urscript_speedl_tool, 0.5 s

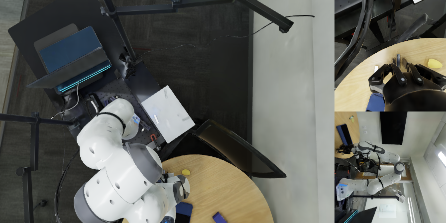R -22 1077 -258, -4 95 32, 99 0 14, 33. Camera 1067, -1 99 12, 100 1 0

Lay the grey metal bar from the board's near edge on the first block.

speedl(in_tool([0.053, 0.009, -0.084, 0.01, 0.02, -0.02]), a=5)
rq_move(159)
